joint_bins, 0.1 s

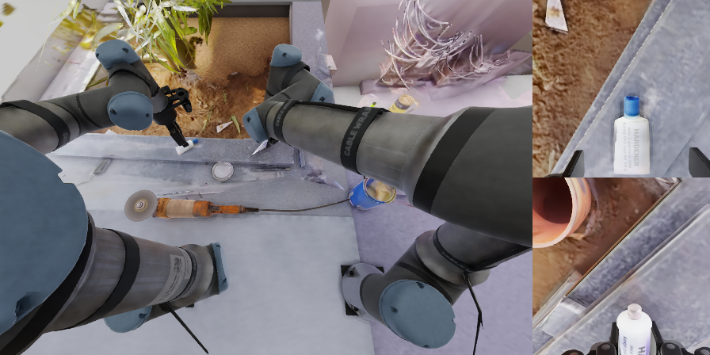R joints -50 -115 -99 -58 105 84, 502 28 66, -19 18 -97, -70 -72 0, 28. L joints -69 -98 -116 -56 90 78, 496 352 97, 0 0 -100, -84 -54 0, 87. Camera 116 4 648, 37 3 -93, 3 -100 -2

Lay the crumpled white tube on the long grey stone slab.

128 128 128 129 128 128 150 128 128 128 128 128 128 254
